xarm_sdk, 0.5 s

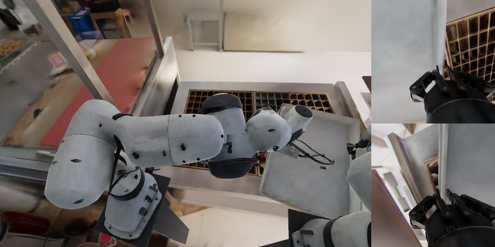R 476 -594 101, 0 -14 -99, 16 98 -14, 29. L 448 -201 93, 5 13 -99, 16 98 13, 29. Camera -118 -8 1012, 55 28 -79, 29 -95 -13
right.set_servo_cartesian([475.7, -593.5, 101.5, -171.8, 1.3, 171.1])
right.set_gripper_position(278)
left.set_servo_cartesian([448.3, -201.4, 93.0, 172.4, 1.5, 170.7])
left.set_gripper_position(281)

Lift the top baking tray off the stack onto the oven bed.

right.set_servo_cartesian([476.6, -595.7, 102.1, -171.1, 1.4, 171.1])
right.set_gripper_position(1)
left.set_servo_cartesian([446.6, -202.0, 92.8, 172.5, 1.4, 170.7])
left.set_gripper_position(0)
